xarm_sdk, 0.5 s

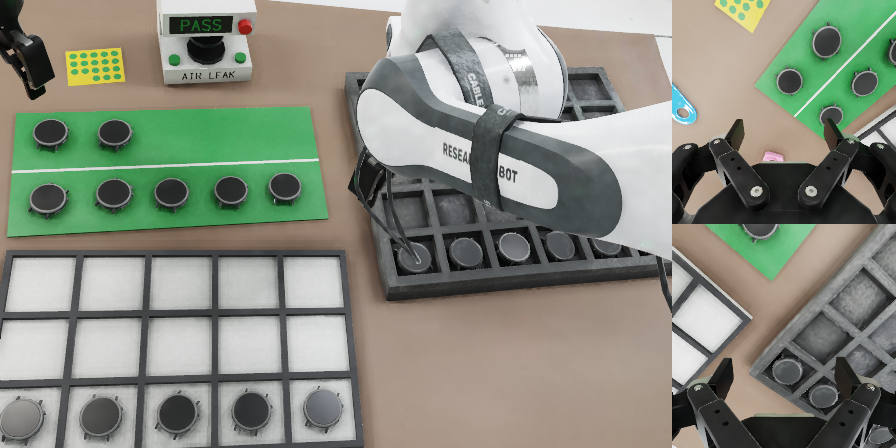R 497 -195 138, 0 0 -100, 72 -69 0, 87. L 630 265 137, 0 -1 -100, -69 -73 0, 87. Camera 3 -1 858, 51 -15 -85, -4 -99 15
right.set_servo_cartesian([496.9, -195.3, 138.3, -179.9, -0.1, 46.3])
right.set_gripper_position(847)
left.set_servo_cartesian([629.9, 265.4, 137.4, 179.8, -0.2, -43.3])
left.set_gripper_position(848)

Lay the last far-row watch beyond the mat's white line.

finish()
